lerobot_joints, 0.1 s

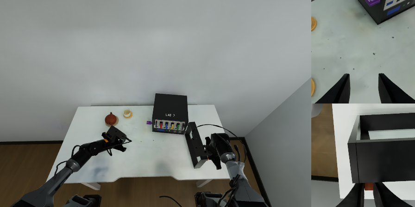R joints 4 69 -50 -7 71 -101, 199 -348 174, 1 -13 -99, 100 9 0, 10. L joints -9 73 -44 -30 26 36, 308 146 197, 56 -42 -71, -60 -80 1, 30. Camera -51 -34 945, 64 -2 -77, -3 -100 1
{"right_j1.pos": 4.3, "right_j2.pos": 68.8, "right_j3.pos": -49.6, "right_j4.pos": -7.4, "right_j5.pos": 71.3, "right_j6.pos": -101.2, "right_grip.pos": 10, "left_j1.pos": -9.2, "left_j2.pos": 72.8, "left_j3.pos": -44.5, "left_j4.pos": -29.8, "left_j5.pos": 26.4, "left_j6.pos": 36.0, "left_grip.pos": 30}

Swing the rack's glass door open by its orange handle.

{"right_j1.pos": 4.6, "right_j2.pos": 69.7, "right_j3.pos": -49.2, "right_j4.pos": -10.2, "right_j5.pos": 69.6, "right_j6.pos": -102.1, "right_grip.pos": 6, "left_j1.pos": -9.2, "left_j2.pos": 72.8, "left_j3.pos": -44.5, "left_j4.pos": -29.8, "left_j5.pos": 26.4, "left_j6.pos": 36.0, "left_grip.pos": 30}
